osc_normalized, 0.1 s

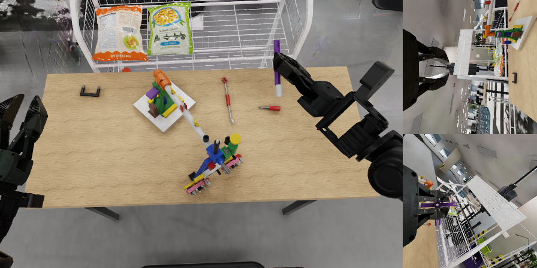R 585 -186 269, 86 50 -11, 34 -72 -61, 13. L 465 347 313, 98 -18 6, 19 98 -8, 30. Camera 157 10 846, 38 -2 -92, -3 -100 0

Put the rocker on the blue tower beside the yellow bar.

[-0.010, 0.022, 0.032, 0.025, -0.013, -0.004, 1.00, 0.007, -0.023, -0.008, -0.014, 0.007, -0.002, 0.35]
